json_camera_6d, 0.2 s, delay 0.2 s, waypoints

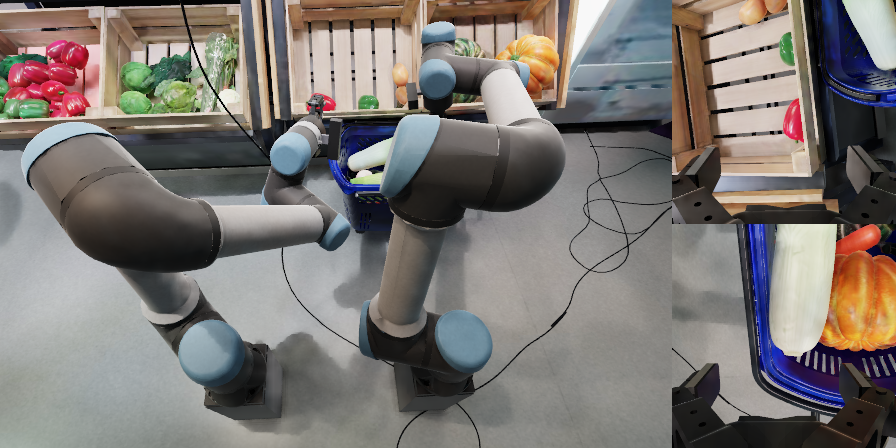R 289 -242 1055, 20 66 72, 7 -74 66, 82. L -40 -273 984, 18 -48 86, -8 86 50, 85. Camera 1271, -1 -54 -84
{"right": {"position": [0.289, -0.242, 1.055], "rotation": [-0.979, 0.083, 0.189, 0.066, -0.744, 0.665], "gripper": 0.082}, "left": {"position": [-0.040, -0.273, 0.984], "rotation": [0.980, 0.159, -0.120, -0.078, 0.862, 0.501], "gripper": 0.085}}

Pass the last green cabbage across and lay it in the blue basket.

{"done": true}
